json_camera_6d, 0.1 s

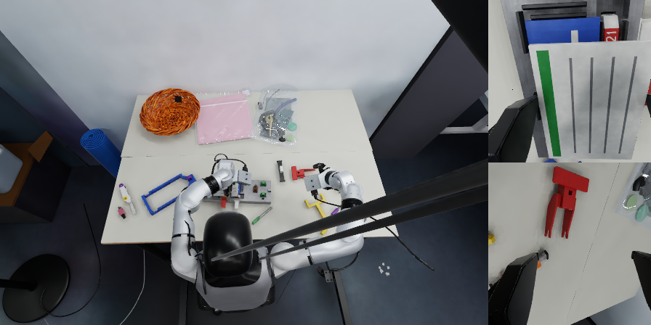R 276 47 967, -19 -6 98, -30 -95 -11, 62. L -62 102 1054, 2 51 86, -5 86 -51, 69. Camera 1046, -2 -49 -87
{"right": {"position": [0.276, 0.047, 0.967], "rotation": [-0.935, 0.316, -0.159, -0.301, -0.947, -0.113], "gripper": 0.062}, "left": {"position": [-0.062, 0.102, 1.054], "rotation": [0.999, 0.031, -0.043, -0.048, 0.862, -0.505], "gripper": 0.069}}

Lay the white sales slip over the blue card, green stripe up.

{"right": {"position": [0.276, 0.047, 0.967], "rotation": [-0.935, 0.317, -0.158, -0.302, -0.947, -0.112], "gripper": 0.061}, "left": {"position": [-0.052, 0.093, 1.055], "rotation": [0.998, 0.034, -0.049, -0.053, 0.873, -0.485], "gripper": 0.056}}
